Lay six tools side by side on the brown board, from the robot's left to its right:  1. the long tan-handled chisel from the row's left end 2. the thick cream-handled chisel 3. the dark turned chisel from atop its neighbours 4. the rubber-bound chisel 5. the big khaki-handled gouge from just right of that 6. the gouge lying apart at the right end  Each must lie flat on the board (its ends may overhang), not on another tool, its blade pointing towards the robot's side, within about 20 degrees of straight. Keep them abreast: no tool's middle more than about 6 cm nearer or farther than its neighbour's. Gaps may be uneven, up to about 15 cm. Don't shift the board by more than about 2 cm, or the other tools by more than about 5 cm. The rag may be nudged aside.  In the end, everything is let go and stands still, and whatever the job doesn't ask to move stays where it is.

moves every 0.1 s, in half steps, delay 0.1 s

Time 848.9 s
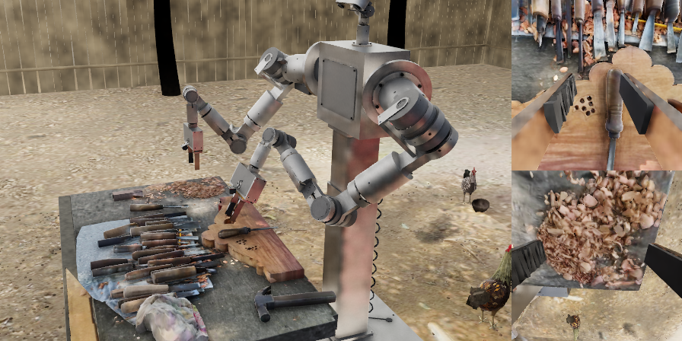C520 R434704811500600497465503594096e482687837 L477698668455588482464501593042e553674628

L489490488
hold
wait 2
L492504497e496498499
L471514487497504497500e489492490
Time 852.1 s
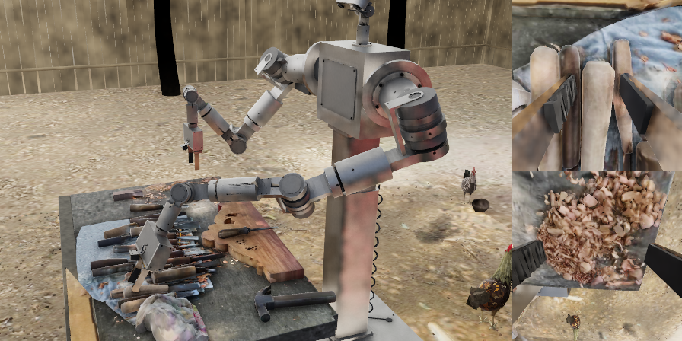C520 R434704811500600497465503594096e482687837 L410719591454587481462500592041e526646599

L500514500
L500512500
L500510500
L499506502500500500460
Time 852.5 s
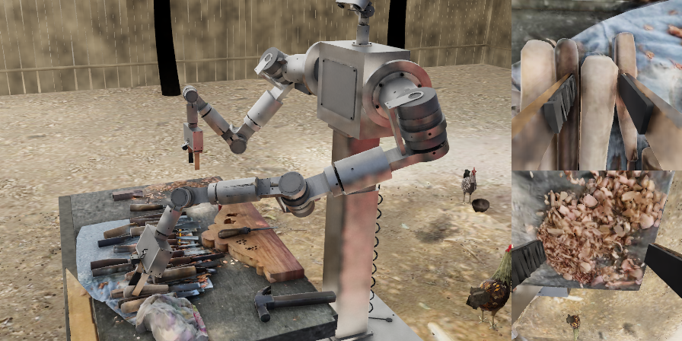C520 R434704811500600497465503594096e482687837 L410722591454587481462500592041e526646601

L499502502500500500460
L500500500500500500466
L500500500500500500466
L500500500500500500466
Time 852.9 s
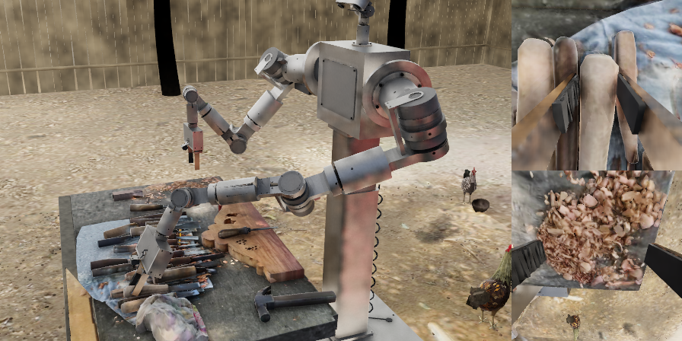C520 R434704811500600497465503594096e482687837 L410722591454587481462500592034e526645602

L500492500
L500484500
L500464500
L502448501
L515442516500502500490
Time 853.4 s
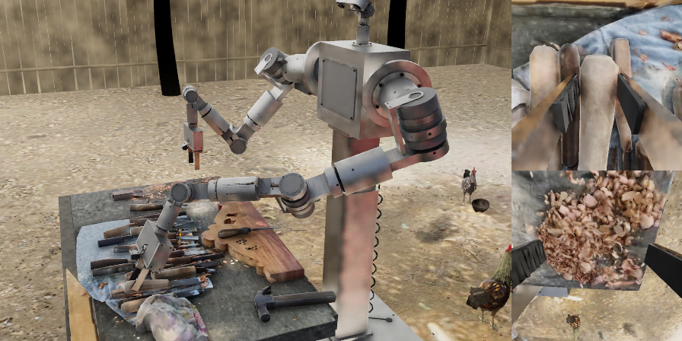C520 R434704811500600497465503594096e482687837 L411717592454587481462500592034e526646598

L530440534500506500490
L542448543501508498490
L546454548501508498490
L546454550500508500490
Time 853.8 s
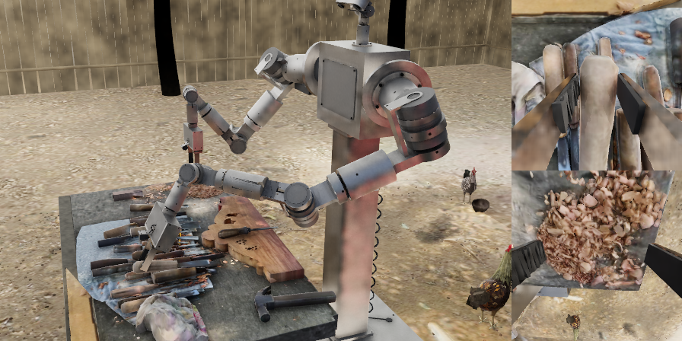C520 R434704811500600497465503594096e482687837 L418704599454587483466500594034e529650590

L546456550500506500490
L526476528
L504494506
hold
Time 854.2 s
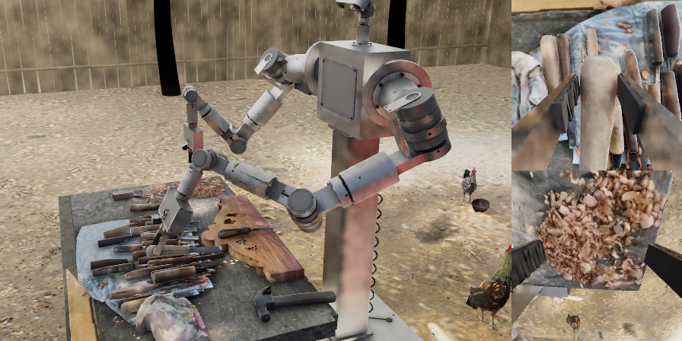C520 R434704811500600497465503594096e482687837 L425698607454587485469501595034e531653588

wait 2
L520514528499502497490e507514511
L571544599495504496490e528548542
L635570675493506495490e554586574
L686572712496504499490e580602596
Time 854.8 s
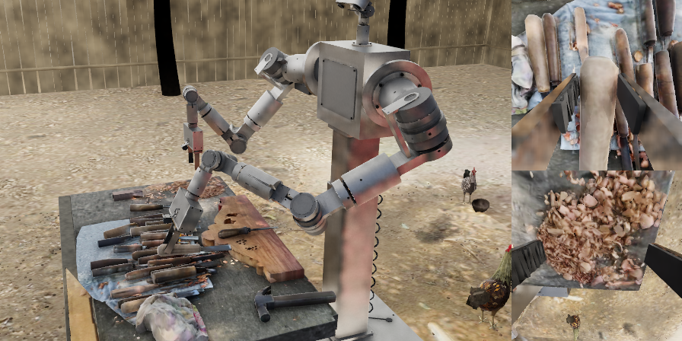C520 R434704811500600497465503594096e482687837 L432701616455588483470503595034e534658592

L704548708502500501490e594596601
L685522672508498503490e589576589
L620506604509498503490e563546556
L547502540e527518520
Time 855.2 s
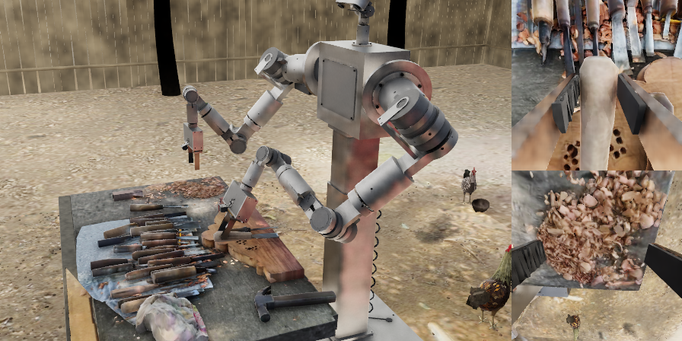C520 R434704811500600497465503594096e482687837 L473711659454587484469501595034e552677613

L510500508
hold
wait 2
L500512500
L500522500
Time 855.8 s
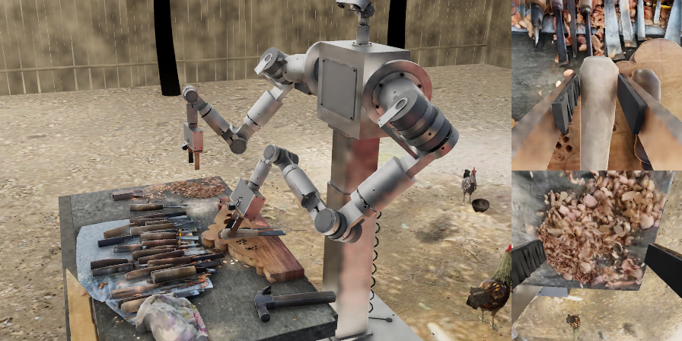C520 R434704811500600497465503594096e482687837 L477712662454587485469500595034e555679615

L501520498
L501516498
L500512500
L500510500
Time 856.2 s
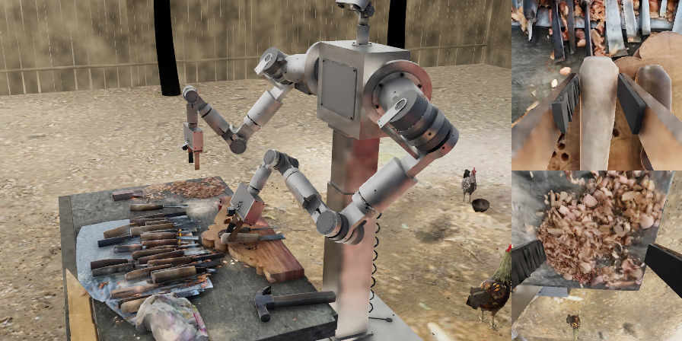C520 R434704811500600497465503594096e482687837 L477715662454587485469500595034e556680614

L500506500500500500514
L500502500500500500511
L500500500500500500507
hold
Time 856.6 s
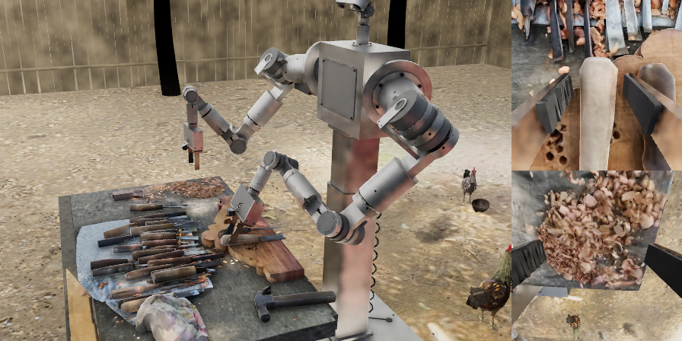C520 R434704811500600497465503594096e482687837 L477716662454587485469500595048e557680614

hold
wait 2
L500492500
L500484500
L497462497
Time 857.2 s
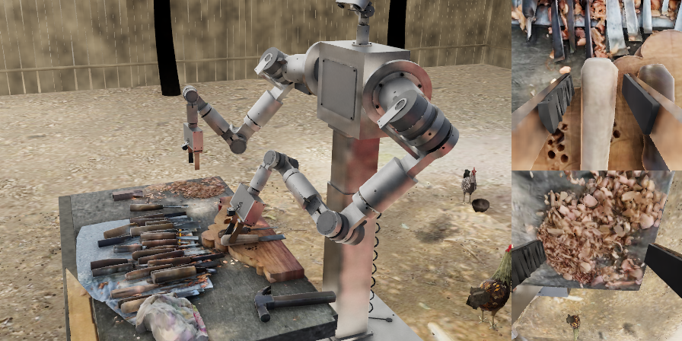C520 R434704811500600497465503594096e482687837 L477715662454587485469500595046e556680614

L494442492
L475440470499490502488
L459444449499480502488
L455446442499480502495
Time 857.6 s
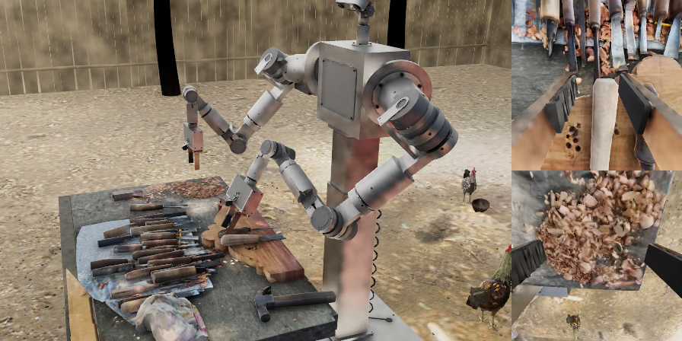C520 R434704811500600497465503594096e482687837 L474705657455587482464500593038e551676614

L454446439499480502500
L472470465499488502500
L492492493
hold
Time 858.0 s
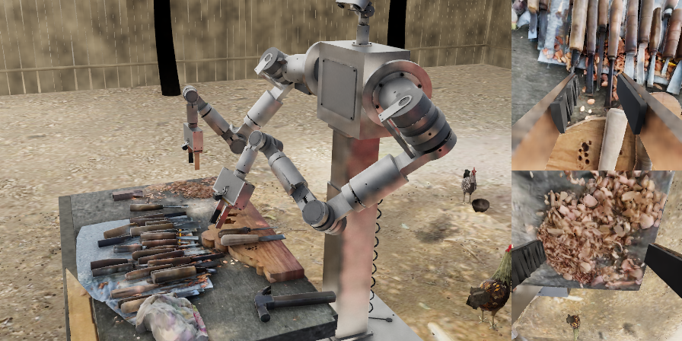C520 R434704811500600497465503594096e482687837 L467696648456587477454500589036e545671613

hold
L492502497e498498495
L472512488499504497500e491492488
L448526473495508496500e482484479
L426536452493508495500e473476469
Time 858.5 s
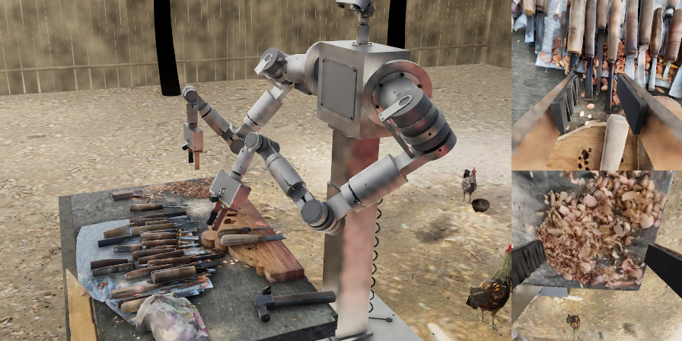C520 R434704811500600497465503594096e482687837 L462699646456587477456502590036e544670611

L410542432494508494500e466466465
L398544411496506492500e463460459
L393542390498502495500e462454457
L394534369499500497500e464450453
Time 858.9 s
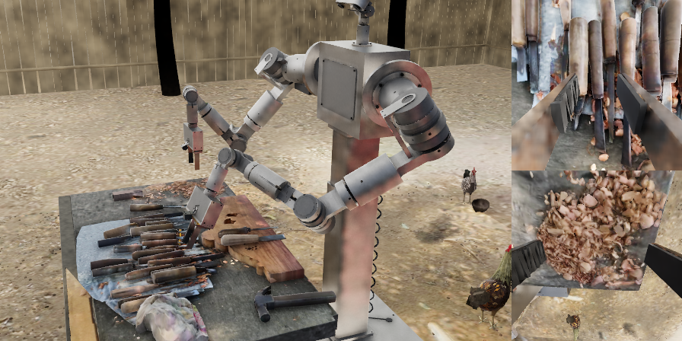C520 R434704811500600497465503594096e482687837 L442708631459588477462506592035e537662604

L399526354503498499500e466448452
L411514345504494501500e470448453
L422502343502492505500e473450456
L437494350504492508500e480456461
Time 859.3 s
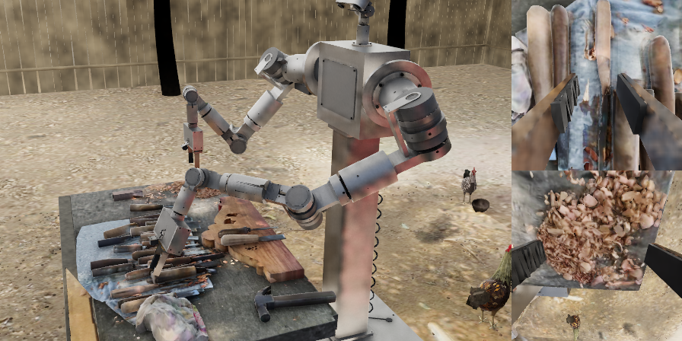C520 R434704811500600497465503594096e482687837 L424714604460589478461505592035e531653595

L453490369504492508500e484464467
L470488400502492507500e490472475
L483490441501494504500e495482485
L493496478e497492497
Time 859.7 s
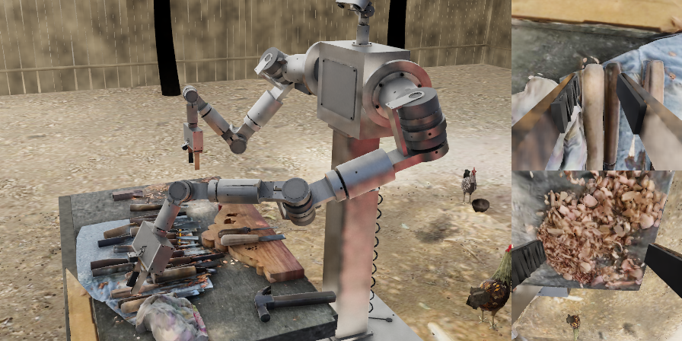C520 R434704811500600497465503594096e482687837 L412712576456587478455500589035e527645588

L499498496
hold
hold
hold
